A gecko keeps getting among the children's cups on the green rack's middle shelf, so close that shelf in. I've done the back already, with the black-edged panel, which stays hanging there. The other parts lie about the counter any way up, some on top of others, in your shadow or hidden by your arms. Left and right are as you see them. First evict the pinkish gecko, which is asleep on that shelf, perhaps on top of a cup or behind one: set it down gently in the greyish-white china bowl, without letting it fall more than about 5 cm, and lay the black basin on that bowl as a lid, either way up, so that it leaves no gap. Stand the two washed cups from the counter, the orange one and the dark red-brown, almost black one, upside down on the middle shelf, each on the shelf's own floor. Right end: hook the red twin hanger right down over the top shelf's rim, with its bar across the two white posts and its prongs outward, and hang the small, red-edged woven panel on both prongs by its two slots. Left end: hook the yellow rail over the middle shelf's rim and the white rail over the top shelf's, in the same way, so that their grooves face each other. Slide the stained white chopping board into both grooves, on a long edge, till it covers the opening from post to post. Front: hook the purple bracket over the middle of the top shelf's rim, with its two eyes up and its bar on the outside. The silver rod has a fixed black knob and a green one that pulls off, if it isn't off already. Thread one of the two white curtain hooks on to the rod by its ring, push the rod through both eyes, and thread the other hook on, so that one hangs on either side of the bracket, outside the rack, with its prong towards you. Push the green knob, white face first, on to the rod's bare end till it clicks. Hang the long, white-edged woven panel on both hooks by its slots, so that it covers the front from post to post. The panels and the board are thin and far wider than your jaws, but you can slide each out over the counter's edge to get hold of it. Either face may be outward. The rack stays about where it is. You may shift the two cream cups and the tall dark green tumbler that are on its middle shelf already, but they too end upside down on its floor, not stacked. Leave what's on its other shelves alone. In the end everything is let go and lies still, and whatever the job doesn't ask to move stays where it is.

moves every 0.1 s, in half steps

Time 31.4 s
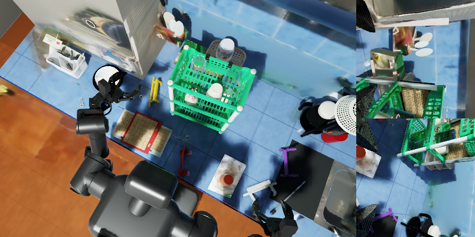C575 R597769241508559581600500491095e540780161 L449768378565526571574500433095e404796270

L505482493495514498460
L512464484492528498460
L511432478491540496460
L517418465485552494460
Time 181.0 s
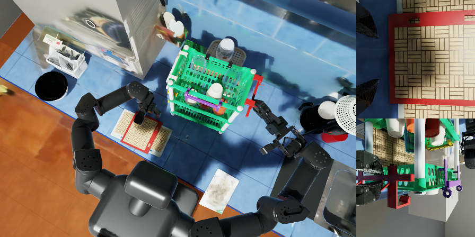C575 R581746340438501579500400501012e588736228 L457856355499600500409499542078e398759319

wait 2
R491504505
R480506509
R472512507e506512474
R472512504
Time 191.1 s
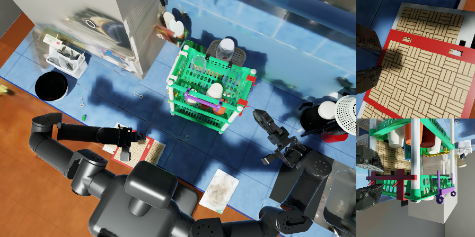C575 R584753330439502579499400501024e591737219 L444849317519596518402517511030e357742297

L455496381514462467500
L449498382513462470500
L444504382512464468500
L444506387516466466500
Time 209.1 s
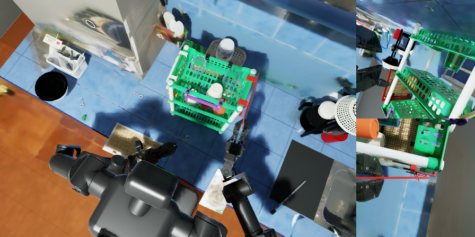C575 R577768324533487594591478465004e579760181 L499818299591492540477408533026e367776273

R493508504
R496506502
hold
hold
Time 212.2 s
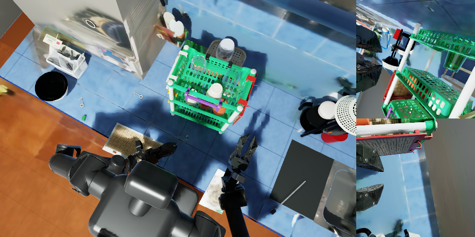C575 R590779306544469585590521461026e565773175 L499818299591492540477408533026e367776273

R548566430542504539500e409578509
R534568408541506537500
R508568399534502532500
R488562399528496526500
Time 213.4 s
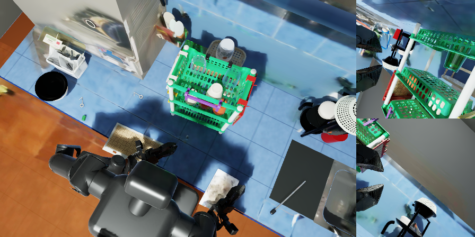C575 R580806247551450570572570497026e527778155 L499818299591492540477408533026e367776273

R454550393502492512500
R451550399501488513500
R449552403499486514500
R447554404497486515500
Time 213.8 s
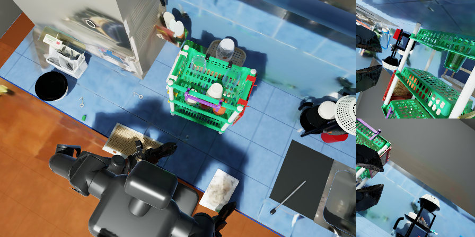C575 R569815227548453574565576506026e521772148 L499818299591492540477408533026e367776273

R445560409496484518500e473480481
R447564413495480521500e475486488
R450572418491480525500
R451580424489478529500
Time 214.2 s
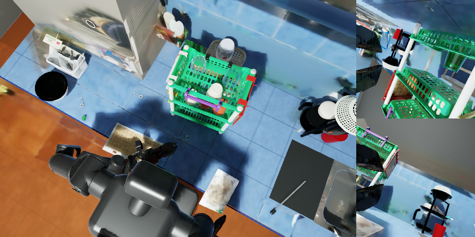C575 R558829209544464582550586512026e518770146 L499818299591492540477408533026e367776273

R456592445485472538500
R466600464481468545500
R484598493482470546500e533514514
R498598513481472549500e536518519
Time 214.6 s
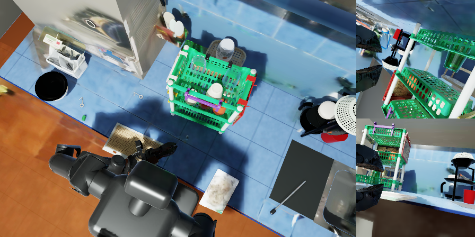C575 R552849203533488594515599507026e524771148 L499818299591492540477408533026e367776273

R511570519485484536500
R514548522490488524500
R504524516496494514500
R504506507
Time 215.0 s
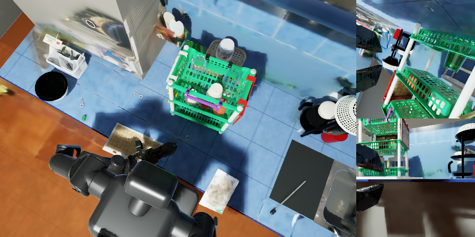C575 R554858206527499596500600501026e530773150 L499818299591492540477408533026e367776273

hold
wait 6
R507500521
R514498542
R517496548
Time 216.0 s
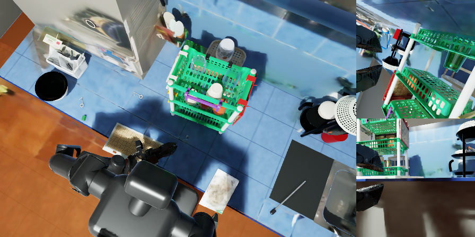C575 R555858212527499596499600501026e530773150 L499818299591492540477408533027e367776273

R516496541
R514498533
R514496529
R509498516
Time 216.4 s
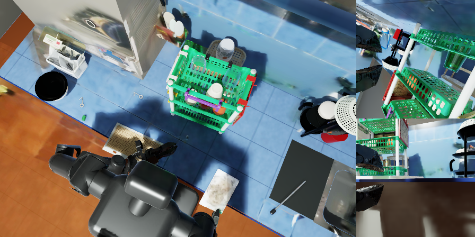C575 R557858218527499596499600501026e531773150 L499818299591492540477408533027e367776273

R506498506
R504498503
R504498503
R504500500
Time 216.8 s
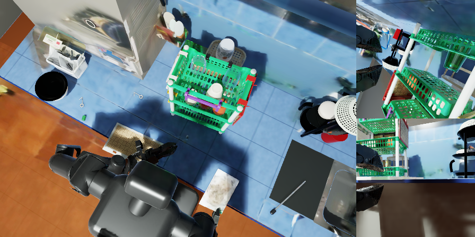C575 R557857218527499596499600501026e531773150 L499818299591492540477408533027e367776273

hold
hold
hold
R501498502500500500473
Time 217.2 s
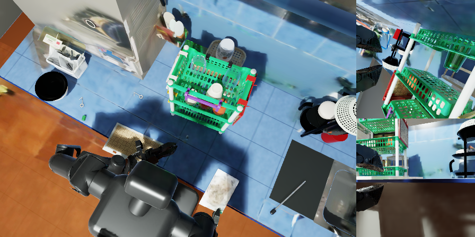C575 R557857218527499596500600501022e531773150 L499818299591492540477408533027e367776273

R501500502500500500473
R500500500500500500482
R499500498500500500494
R498498501500500500494
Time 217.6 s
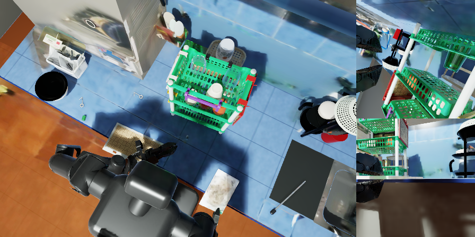C575 R557857218527499596500600501006e532773150 L499818299591492540477408533027e367776273

R498498501500500500494
hold
hold
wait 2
R500488500
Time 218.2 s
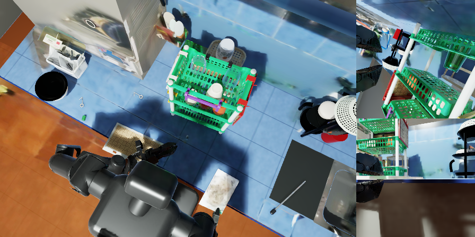C575 R557857218527499596500600501006e532772149 L499818299591492540477408533027e367776273

R502476499
R504456503
R504442507
R503438505
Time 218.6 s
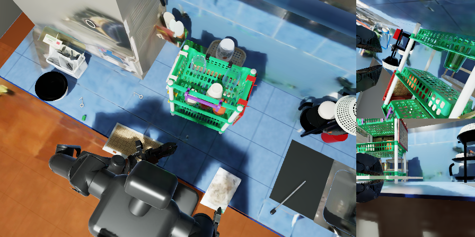C575 R558848220528499596500600501006e533765144 L499818299591492540477408533027e367776273

R502444504
R500468500
R497490499e492490493
Re489500497
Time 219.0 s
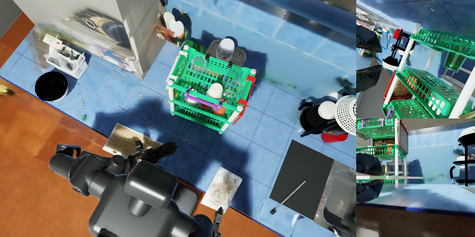C575 R559842220527499596500600501006e534759140 L499818299591492540477408533027e367776273

hold
hold
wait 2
R502488520499506503494 L520504482511504499500
R506474540497514504494 L542510465521510500500
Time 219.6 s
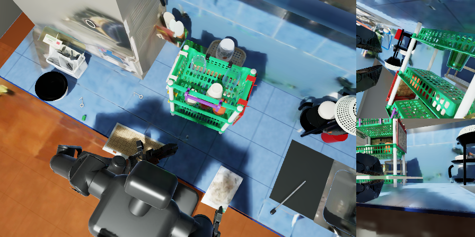C575 R559842223530501595499600499006e532758139 L501819297592490538478407529027e369778273

R503450563501520502494 L568516446530516501500
R498438574502522499494 L582518437539520501500
R494432584504520495494 L588518431539520501500
R492434584507518492494 L589520433539520501500e574546484
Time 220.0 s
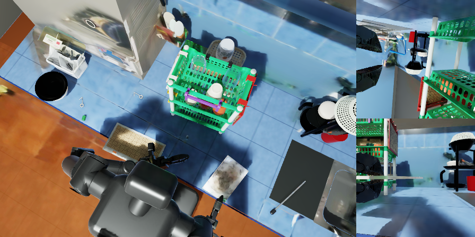C575 R559831238543500590502600499006e523757138 L517822283596483520481402505027e381787271

R489442591508516489494e429534516 L569514448530516501500e558534486
R488448598508514486494e430550530 L549512468522510502500
R493454600512514484494 L525506486512504500500
R492460605512512484494 L510502497
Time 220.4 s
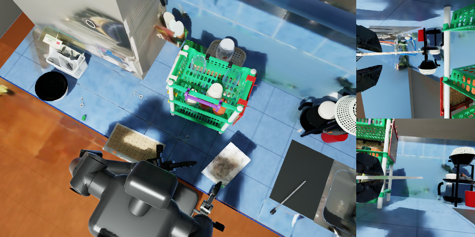C575 R556822256551492586512599502006e512765143 L525824277597481512482402493027e389791270

R495472585509508488494
R496480564510506492494e503546539
R500492532504504495494e513526520
R496494518
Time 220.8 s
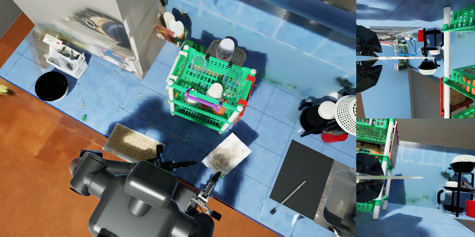C575 R556819266554486583517598506006e510773150 L526824277597481512482402493027e389792270

R500496504
R499496503
R499496503
R499496503
R501498502
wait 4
L523496505
L549492510
L555486508
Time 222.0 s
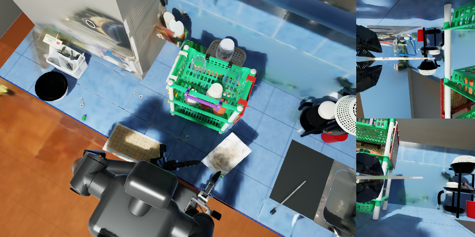C575 R556819267553485583518598506006e511773150 L532823278597481512482402493027e393793270

L550490507
L539494504
L531494503
L514498501
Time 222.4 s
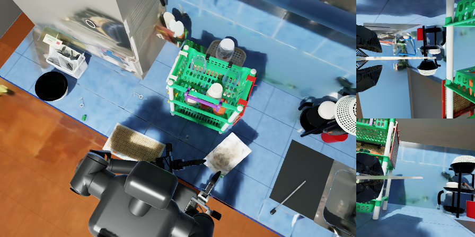C575 R556819267553485583518598506006e511773150 L538821279597481512482402493027e399795270

L504500500
hold
hold
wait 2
L499502498500502500473
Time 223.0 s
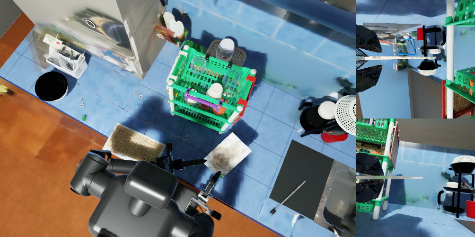C575 R556819267553485583518598506006e511773150 L539821279597481512482402493023e399795270

L500502500500502500473
L499502503500500500482
L500498500500500500495
L500498500500500500495
L498500501500500500495
L498500501
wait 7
R500500500500500500515
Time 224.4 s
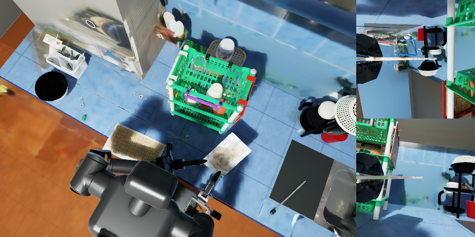C575 R555819267553485583518598506007e511774150 L539822279598481511482402493006e399795271

R500500500500500500515
R500500500500500500513
R500500500500500500506 L504498498
L504498498
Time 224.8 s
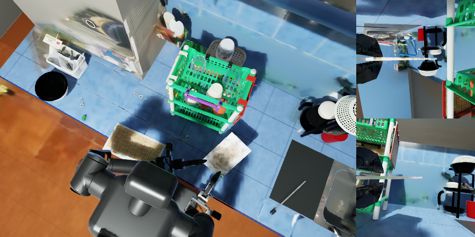C575 R556819267553485583518598506020e511774150 L539822279598481511482402493006e399795271

hold
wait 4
R489502483
R477506467
R469512453
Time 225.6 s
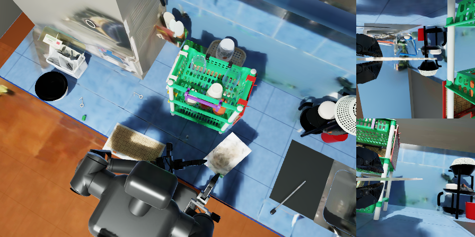C575 R554818264553484583519598507020e510772149 L539822279598481511482402493006e399795271

R466516450e505476479
R469516456e510480481
R469512465
R483508477
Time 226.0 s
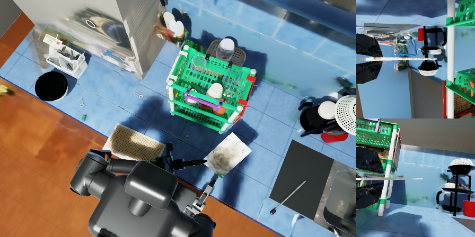C575 R549820256553484583518598507020e510769146 L539822279598481511482402493006e399795271

R491506489
R496502497
R496502497
R496502497
R496502497
R497502499
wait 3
L480482502493502495495
L462462501487504489495
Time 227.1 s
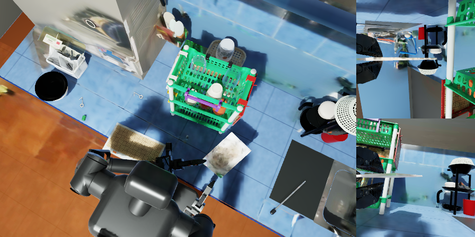C575 R548821255553485583518598506020e510768145 L537819279597479511479402497006e396794271

L437444503479506479495
L423432501475508475495
L413434504474508473495
L410436506475506471495
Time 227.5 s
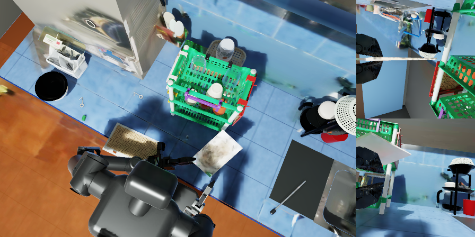C575 R548821255553485583518598506020e510768145 L521806279592463511461409515006e385789273

L407444510474504469495e450476493
L405448514475504468495e457478489
L401456520474500466495
L402460525473500464495
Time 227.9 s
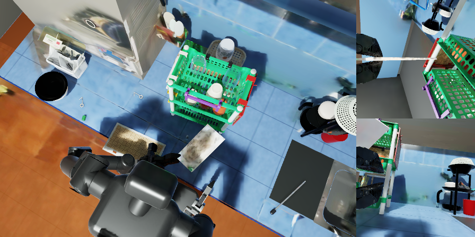C575 R548821255553485583518598506020e510768145 L504796282582445517443424530006e378785272

L402470525471498464495
L400474530471496464495
L401480532468494463495
L404484537464492463495
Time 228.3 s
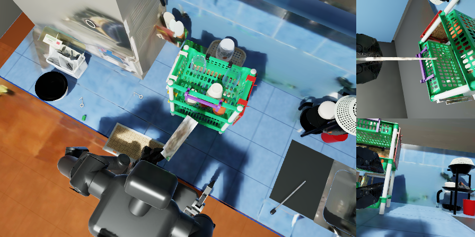C575 R548821255553485583518598506020e510768145 L480788289560429536421456542006e375783271

L418488538460490465495e493504463
L428488540458486469495e490504453
L440488549453480473495
L452484549453480478495
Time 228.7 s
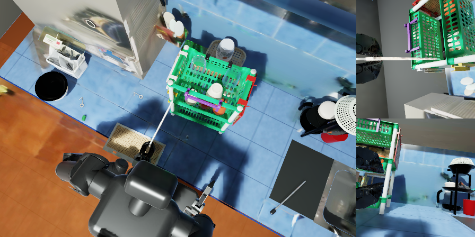C575 R548821255553485583518598506020e510768145 L467786299538434565410488541006e373784264

L472484541464486484495
L486488533474490489495e493498458
L495492516488494495495e497500465
L493498504
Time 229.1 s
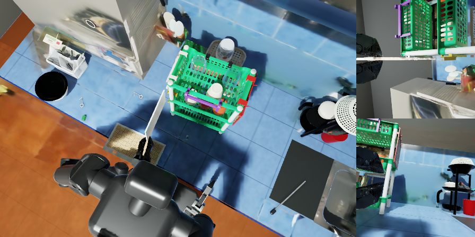C575 R548821255553485583518598506020e510768145 L464784304530443577407500536006e372783258

hold
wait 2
L504500516
L510500531
L515498540
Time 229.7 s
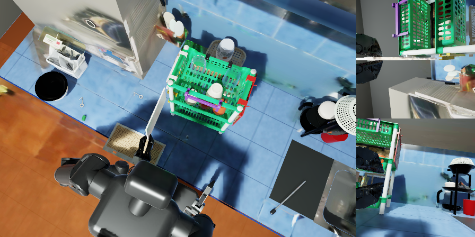C575 R548821255553485583518598506020e510768145 L465784308529443577407500536006e373784259

L514498538500500500495e512508500
L510498531e509506495
L505500525
L505500518
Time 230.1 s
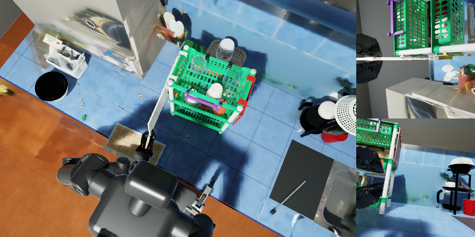C575 R548821255553485583518598506020e510768145 L467784314530444577406499535006e375785260

L507498517
L507498517
L507498517
L503498510
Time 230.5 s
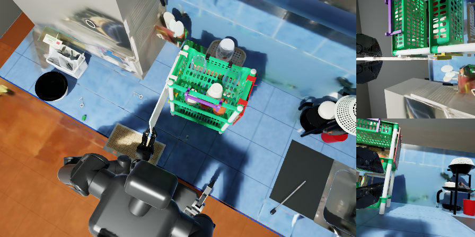C575 R548821255553485583518598506020e510768145 L468784316530444577407499536006e376786261

L500498504
hold
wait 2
L508498523
L517498543
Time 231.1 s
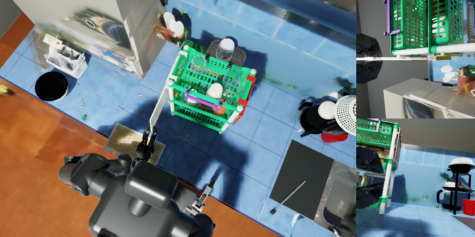C575 R548821255553485583518598506020e510768145 L469784318530444577407500536006e377786262

L520498553
L521498550
L521498550
L521498550
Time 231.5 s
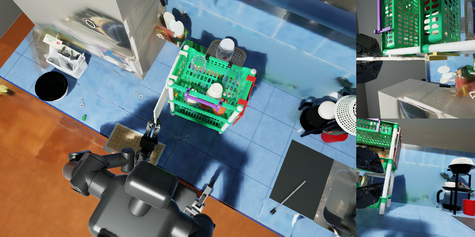C575 R548821255553485583518598506020e510768145 L474784330530444577407500536006e382788267

L519496551
L519496551
L521496550e528512510
L522496552e530512509
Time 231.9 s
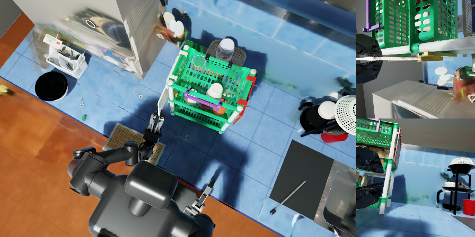C575 R548821255553485583518598506020e510768145 L478784340530444577407499536006e387790271

L517498552
L519496551
L518496545
L517498539
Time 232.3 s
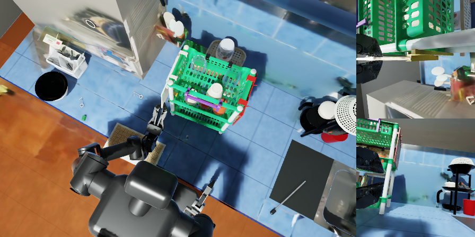C575 R548821255553485583518598506020e510768145 L481784349530443577407500536006e392791275

L514500529e523508501
L510502522e520508496
L504504520
L507504521
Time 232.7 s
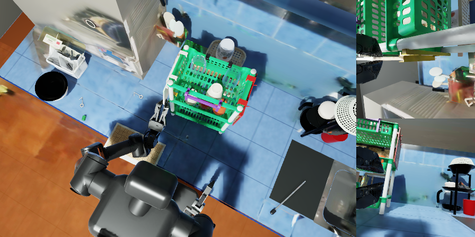C575 R548821255553485583518598506020e510768145 L483784354530443577407500536006e396793276

L506500515
L503498505
hold
hold
L500500500499500498514
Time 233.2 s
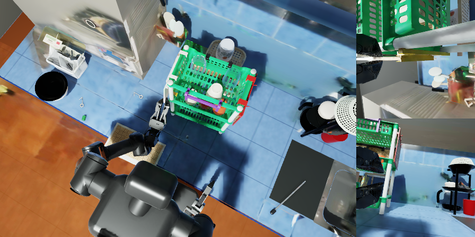C575 R548821255553485583518598506020e510768145 L484784355530443577407500535006e397793277

L500500500499500498509
L502500499500500500507
hold
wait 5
L495510487
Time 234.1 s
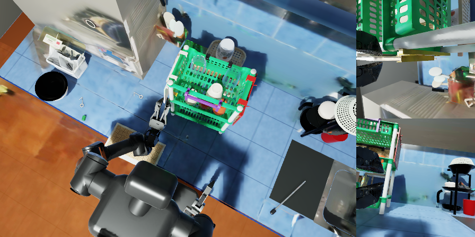C575 R548821255553485583518598506020e510768145 L484784355529443577406500535014e397793276

L489520476
L484532463
L482536455
L485536456e497508461
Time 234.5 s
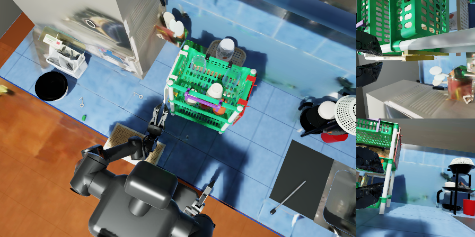C575 R548821255553485583518598506020e510768145 L481789348529443576407500536014e396793273

L485534460e498508463
L487522480
L494510497
hold
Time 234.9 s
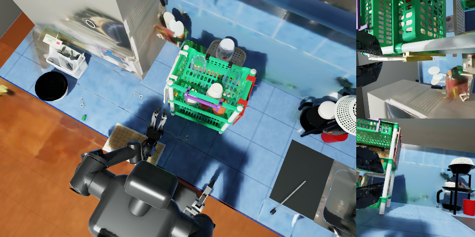C575 R548821255553485583518598506020e510768145 L480793344530443577407500536014e396794269

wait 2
R502498504500498500500e502500499
R506490515500494496500e504502500
R515478528501490490500e505504502
R525472541503484485500e506508506
